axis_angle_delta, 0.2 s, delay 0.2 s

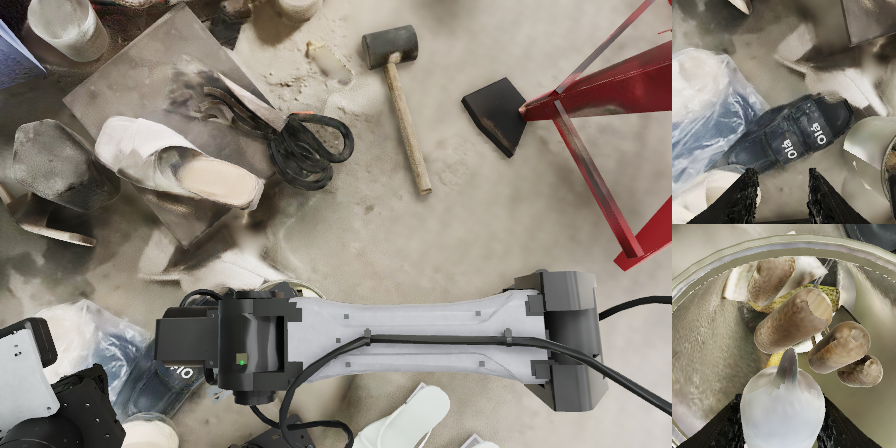R 146 63 150, -4 -2 -100, 100 3 -4, 36. L 204 252 299, 42 -5 -91, -11 -99 1, 28. Camera 147 -1 782, 15 -9 -99, -49 -87 0

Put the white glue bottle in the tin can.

right position: 0.8 -0.4 -3.2; rotation: -0.98 -0.19 -0.08 6.7; gripper: 0.0
left position: 0.0 0.0 0.0; rotation: -0.40 0.19 -0.90 0.1; gripper: 2.8
